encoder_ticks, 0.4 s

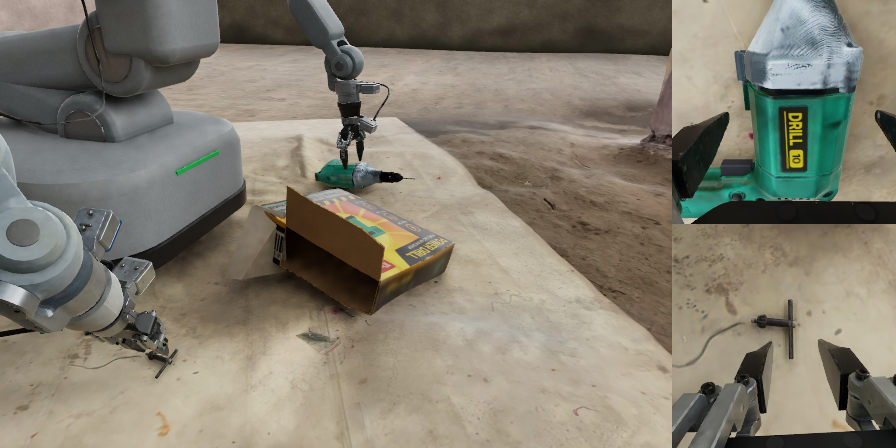R joints -74 33 7 66 -5 36 -58, 191 -398 69, -7 56 -83, 99 12 0, 35. L joints 79 -15 4 -82 -68 32 7, 220 531 71, 9 -3 -100, -15 -99 2, 101. Camera 627 -885 532, -28 87 -41, 95 31 0
1202,2419,2126,2799,1994,2458,1383,35,2949,1876,2091,1116,1277,2416,2123,101

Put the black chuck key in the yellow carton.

1209,2427,2123,2786,1981,2462,1388,29,2944,1869,2093,1122,1283,2416,2123,101
